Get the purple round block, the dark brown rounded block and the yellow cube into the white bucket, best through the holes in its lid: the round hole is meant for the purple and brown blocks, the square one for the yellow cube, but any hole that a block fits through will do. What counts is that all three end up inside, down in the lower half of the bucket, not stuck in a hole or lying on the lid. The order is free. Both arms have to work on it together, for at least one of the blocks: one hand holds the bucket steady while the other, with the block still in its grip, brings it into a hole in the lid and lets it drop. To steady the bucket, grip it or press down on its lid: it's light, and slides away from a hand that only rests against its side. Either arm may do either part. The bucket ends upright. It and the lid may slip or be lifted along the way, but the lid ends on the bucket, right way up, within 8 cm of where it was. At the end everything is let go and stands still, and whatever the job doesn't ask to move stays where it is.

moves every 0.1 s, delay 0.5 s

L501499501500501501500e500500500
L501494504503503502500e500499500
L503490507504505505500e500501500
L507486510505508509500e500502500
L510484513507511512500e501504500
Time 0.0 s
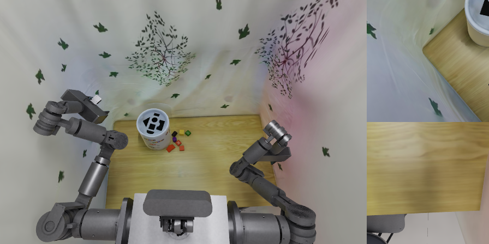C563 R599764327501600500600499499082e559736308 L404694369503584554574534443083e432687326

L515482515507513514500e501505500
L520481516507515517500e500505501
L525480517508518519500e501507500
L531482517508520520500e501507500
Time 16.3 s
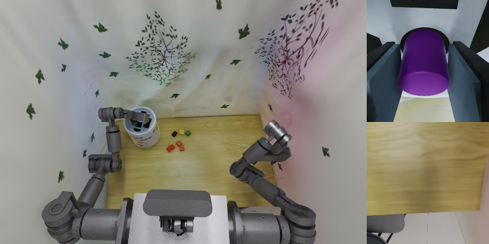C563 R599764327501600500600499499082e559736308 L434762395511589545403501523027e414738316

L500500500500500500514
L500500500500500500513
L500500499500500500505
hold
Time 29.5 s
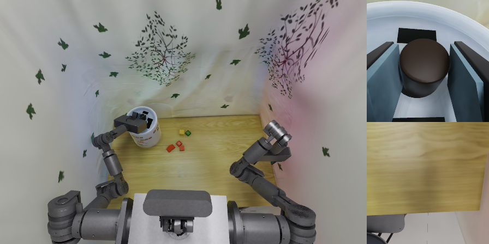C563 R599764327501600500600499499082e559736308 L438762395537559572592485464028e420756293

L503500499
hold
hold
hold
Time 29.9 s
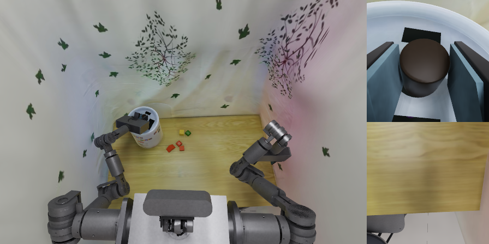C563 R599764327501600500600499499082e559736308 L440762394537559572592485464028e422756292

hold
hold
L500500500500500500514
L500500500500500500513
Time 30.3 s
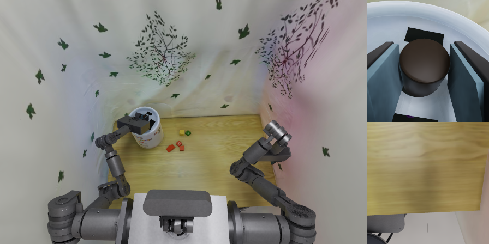C563 R599764327501600500600499499082e559736308 L441762394537559572592485464028e423756292

L500500500500500500505
hold
hold
hold
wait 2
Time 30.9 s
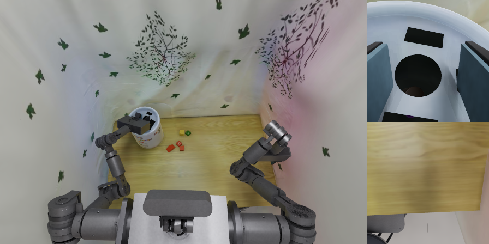C563 R599764327501600500600499499082e559736308 L441762394537559572592485464041e423756292

hold
hold
R497500504501497499500 L500486498
R495499508502494498500 L501472497
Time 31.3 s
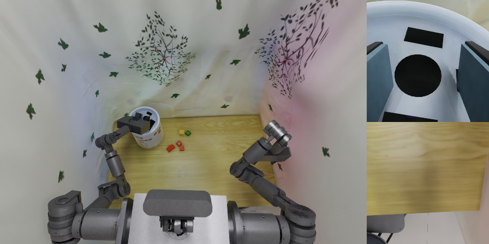C563 R599764327501600500600499499082e559736308 L441762394537559572592485464041e423756292

R491499512504490497492 L509474495503509511500
R489499516505487496492 L518481491506517521500
R487498518505486496492e498508491 L522488490506520525500
R486498519505486495494e501510491 L522494490506521526500
R487499519505485494492 L522496490507521526500e487495513
R486499518505485494493 L522496490507520526500e488494514
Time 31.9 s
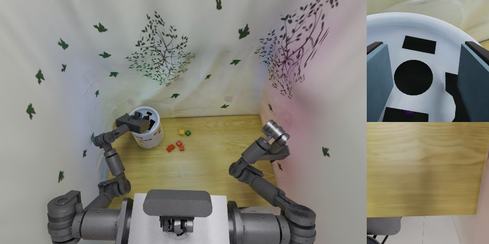C563 R598764329504600502600496505080e558736307 L442756392538560570591488461041e423755295

R485498517505485494492 L522496490506520527500
R485498517505485494494e510514492 L522496491506521527500
R485499518506486493491e515516493 L523496491507521526500
R486499519506485492493 L523497490507521526500
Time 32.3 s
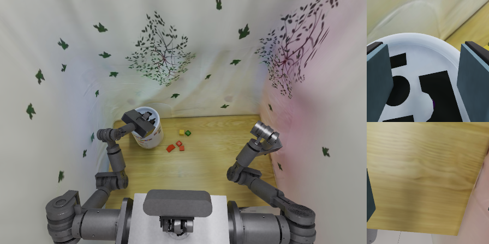C563 R592763338510599512596488526069e555739304 L452751387535567566573525436041e420752301

R484498517505486493491 L522503491507522526500
R483498517506487492493 L520509494507523525500
R482499518506486492490e510510494 L518519496506524523500
R481499518506486492492e514510496 L515526499506525522500e485502503
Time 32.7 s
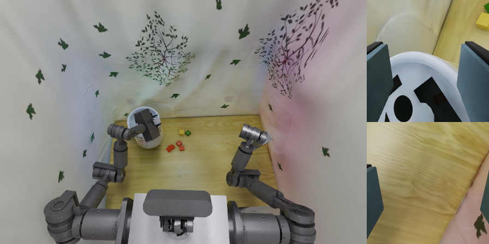C563 R586762346515596523586476546058e555742300 L461750382527572563532555423041e418748307

R482498518506487491490 L514532499506525522504e484503502
R480498517506487491492 L512534500507525522500
R478498517506487491489 L512534500506525522500
R478498516506487492491 L513534499506525522500
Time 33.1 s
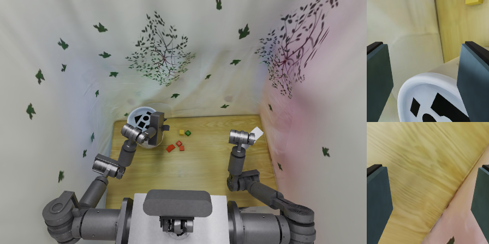C563 R579761355520591535570462560046e556746296 L470753378521574564481567428041e417745311

R477498516507487492489e510506498 L514533500507525523505
R475498516507488491491e511505499 L513533500506524523505
R474498516507488491488 L513533500506524522500
R474498516507487492491 L513533500507525523500
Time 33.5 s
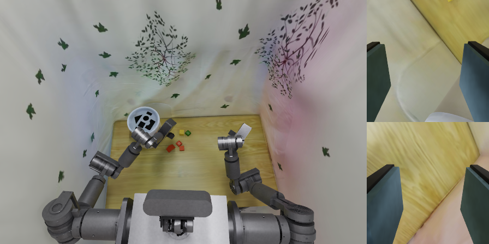C563 R570760363524585548551447568033e559749293 L477766378522574563435559453044e412746312

R474498514507488492491 L512537509505519519500
R475498512507489493494 L513541518504514513500e519505491
R480498510505491495493 L509531517502507507500e519508488
R486499507503494496495 L504522514
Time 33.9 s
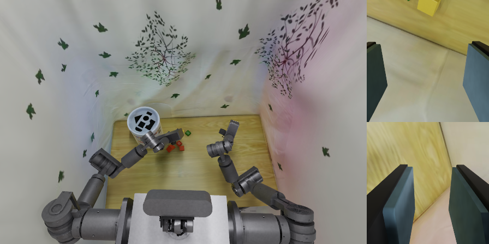C563 R559760370524576560529435570018e562751291 L483781378521575563407534490049e411746313

R493499504502497498500 L503510507
R499500500 L500502501
hold
hold
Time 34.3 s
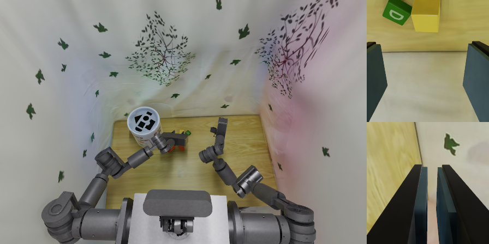C563 R548759377520567572509426566002e564752291 L489796383520574565402510518049e416745312

L502507506
L504513511500501501500
L504516512
L505516514500501500500e519498494
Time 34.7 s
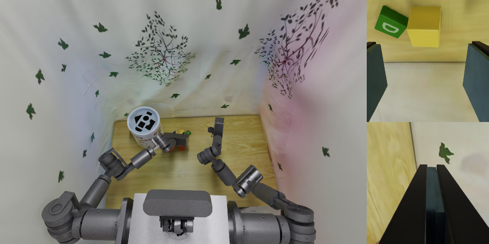C563 R546759378519564574504424565000e564752291 L489801385519574564402510518049e420746310

L505515513e521497494
L503515512
L502512508
L502506506
L501503503500500501470
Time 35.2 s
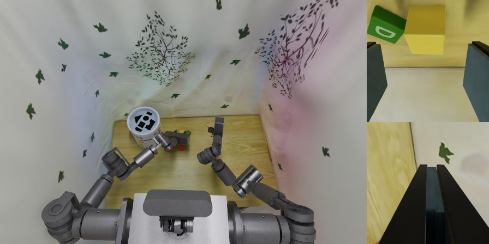C563 R546759378519564574504424565000e564752291 L491805391519574564402509520049e424744310

L500500501500500501470
L500500500500500500484
L500500500500500500488
L500500500500500500488
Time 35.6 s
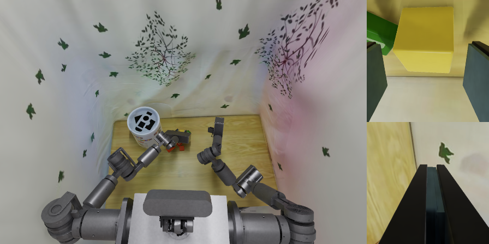C563 R546759378519564574504424565000e564752291 L493812395520575564402509520049e431742308

L500500500500500500488
L500488498
L501476496
L499466490
